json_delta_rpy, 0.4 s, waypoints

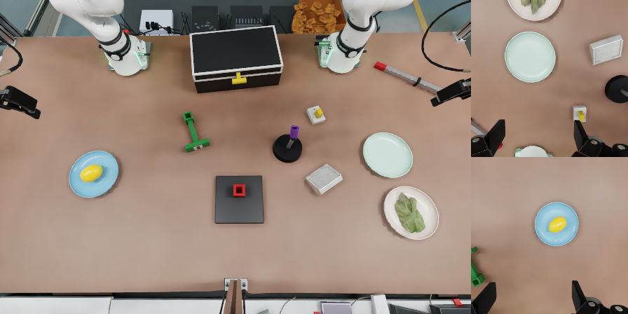R 547 -496 470, -5 -6 -100, -1 -100 6, 89. L 477 574 407, -12 -4 -99, 24 -97 1, 83. Camera 820 19 943, -33 -1 -94, 0 100 -1

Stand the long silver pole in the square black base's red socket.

{"left": {"position": {"x": -88.1, "y": 52.2, "z": -70.4}, "rotation": {"roll": -2.3, "pitch": 2.1, "yaw": 10.3}, "grip": 0.88}}
